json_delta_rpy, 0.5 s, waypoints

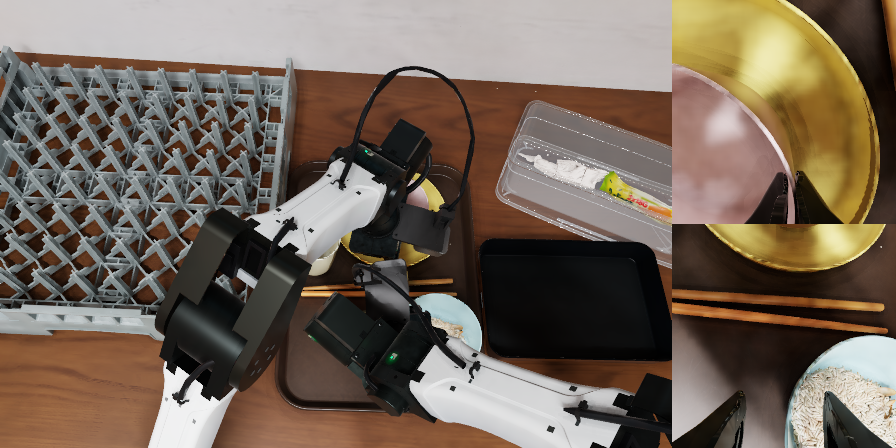R 266 -17 78, 59 -10 -80, 10 -97 20, 36. L 404 -3 50, 17 -16 -97, -97 15 -20, 3. Camera 15 54 846, 46 2 -89, 7 -100 1

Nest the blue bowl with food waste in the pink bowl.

{"right": {"position": {"x": -4.8, "y": -7.2, "z": -27.4}, "rotation": {"roll": -1.2, "pitch": 1.0, "yaw": 0.0}, "grip": 0.38}, "left": {"position": {"x": -1.7, "y": 1.0, "z": -1.0}, "rotation": {"roll": 0.1, "pitch": 0.4, "yaw": 0.2}, "grip": 0.00}}
